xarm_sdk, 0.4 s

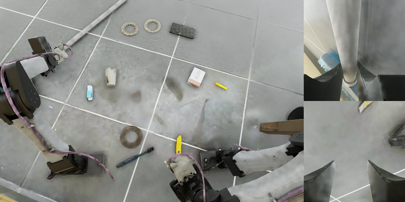R -86 -120 117, 21 14 -97, 55 -84 0, 52. L 451 558 20, 37 61 -70, -47 -52 -71, 20. Camera 30 21 737, 32 -3 -95, -3 -100 2
right.set_servo_cartesian([-86.3, -120.1, 117.2, -179.9, -14.6, 33.2])
right.set_gripper_position(511)
left.set_servo_cartesian([451.0, 557.8, 20.1, -134.5, 5.5, -36.6])
left.set_gripper_position(198)

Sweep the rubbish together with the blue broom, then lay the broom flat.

right.set_servo_cartesian([-86.3, -120.1, 117.3, -180.0, -14.5, 33.3])
right.set_gripper_position(513)
left.set_servo_cartesian([451.3, 542.9, 60.2, -135.6, 2.4, -37.3])
left.set_gripper_position(0)
